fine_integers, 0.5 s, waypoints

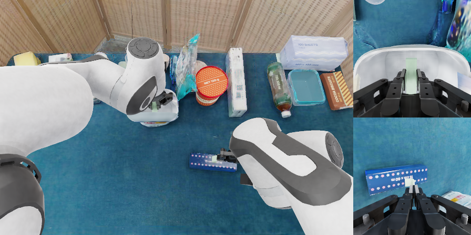R 397 -122 120, 8 48 -87, -1 88 48, 2. L 570 115 77, 2 1 -100, 11 -99 -1, 16. Camera 237 9 835, 36 3 -93, 10 -99 1
39742,-12210,11977,142,29617,7551,171,57013,11511,7681,-31304,-1706,-280,1632

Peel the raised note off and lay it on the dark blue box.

39852,-11886,9985,238,29588,7483,33,57092,11491,5144,-31334,-1736,-361,44
